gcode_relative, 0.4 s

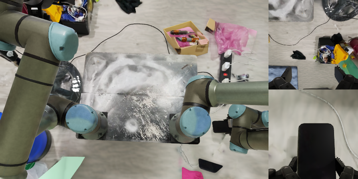R 38 -538 -196, -1 20 -98, 100 4 0, 75. L 372 293 437, 51 0 -86, 0 100 0, 87. Camera -114 -3 981, 30 3 -95, 3 -100 -2

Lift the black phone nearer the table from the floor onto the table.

T1 G91 G1 X87.4 Y2.8 Z87.4 A-0.2 B-0.4 C10.5 S34.9
